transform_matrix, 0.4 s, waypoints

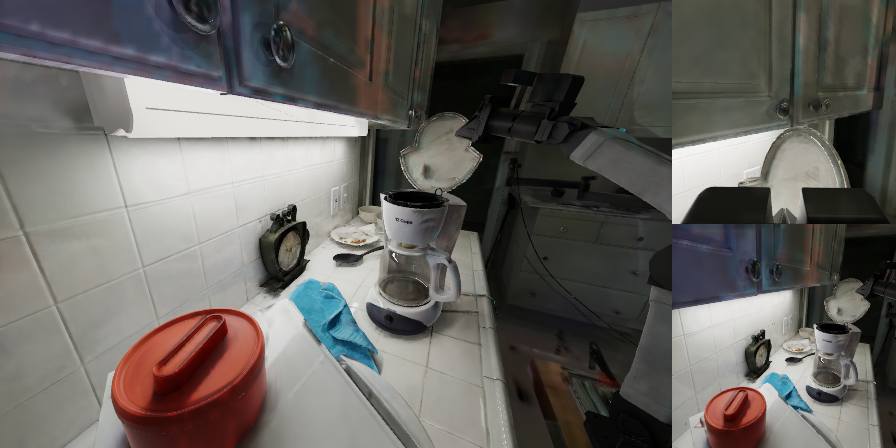R 357 -333 453, 76 -63 16, -64 -77 0, 0. Camera 354 443 451, 39 -85 -34, -91 -42 2
matrix: -0.126 -0.640 0.758 0.357 0.107 -0.768 -0.631 -0.333 0.986 0.001 0.165 0.453; gripper: 0.000

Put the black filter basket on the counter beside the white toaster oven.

matrix: 0.132 -0.687 0.715 0.354 -0.242 -0.721 -0.649 -0.200 0.961 -0.087 -0.261 0.364; gripper: 0.031
